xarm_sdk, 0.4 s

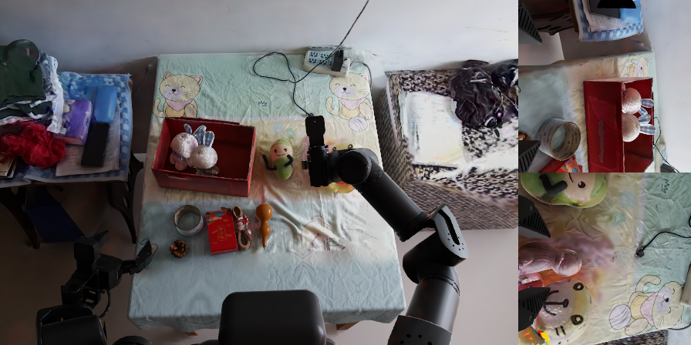R 591 -198 87, 46 -15 -88, 0 -99 17, 62. L 370 332 134, 76 -25 -60, -29 -96 3, 108. Camera -3 18 1280, 43 -2 -90, -4 -100 1
right.set_servo_cartesian([590.8, -198.3, 87.5, 169.0, -26.8, 5.0])
right.set_gripper_position(493)
left.set_servo_cartesian([370.2, 331.6, 133.6, 177.0, -53.3, -14.2])
left.set_gripper_position(850)

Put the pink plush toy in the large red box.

right.set_servo_cartesian([613.0, -197.7, 41.2, 169.0, -26.6, 5.0])
right.set_gripper_position(489)
